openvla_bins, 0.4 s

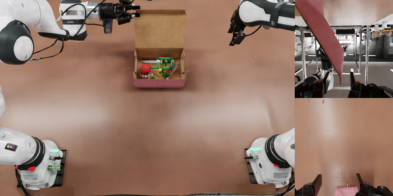R 378 -272 941, -2 39 92, -7 92 -39, 69. L -45 -406 971, 100 1 -1, 1 -94 35, 42. Camera 1020, -1 -37 -93

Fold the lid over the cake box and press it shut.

128 128 128 128 128 128 198 128 129 128 128 128 129 119
